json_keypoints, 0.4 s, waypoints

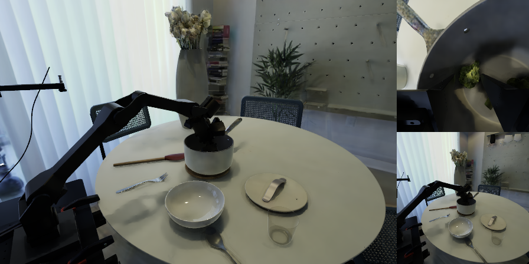R 608 72 70, 53 16 -83, -38 -83 -41, 50. Camera 104 -575 488, 52 76 -39, 83 -56 -1
{"arm": {"points": [544.8, 52.2, 169.8, 622.0, 100.9, 84.3, 595.0, 42.6, 55.7]}}

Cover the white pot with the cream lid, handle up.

{"arm": {"points": [519.7, 31.7, 280.8, 610.6, 72.7, 205.1, 594.2, 6.8, 183.3]}}
